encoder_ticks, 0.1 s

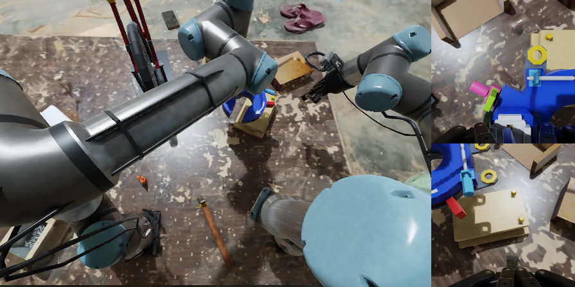R joints 58 -96 116 -112 -70 96, 485 -347 218, 21 27 -94, 78 -62 0, 0. L joints 44 -72 84 -103 -88 -200, 529 -45 232, 3 1 -100, -44 -90 -2, 51. Camera 82 12 780, 36 -3 -93, -1 -100 2
2702,953,3371,772,1252,3146,0,2546,1228,3009,873,1041,-227,51

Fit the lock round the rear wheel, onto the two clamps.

2702,953,3371,772,1252,3146,0,2596,1080,3097,868,1057,-227,12
